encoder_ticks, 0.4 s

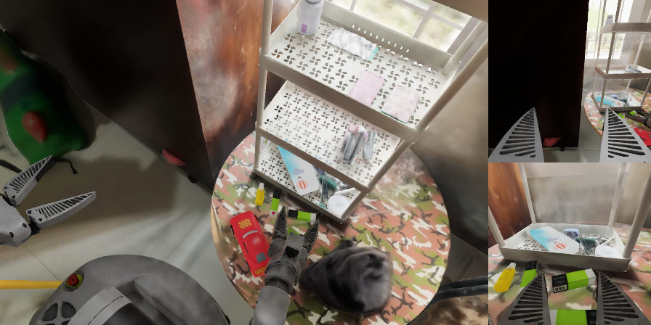R joints -34 -28 -52 -59 45 10 -9, 657 -155 28, 86 22 -46, 24 -97 -2, 92. L joints 128 -2 -9 -163 -6 16 -7, 341 255 349, 93 -2 -36, -2 -100 1, 119. Camera 329 -198 1019, 34 25 -90, 59 -81 0
1666,1727,1459,1379,2562,2158,1944,92,3499,2020,1946,194,1978,2233,1970,119

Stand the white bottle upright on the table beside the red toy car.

1607,1582,1492,1088,2602,2047,1857,93,3499,2020,1946,194,1978,2233,1970,119
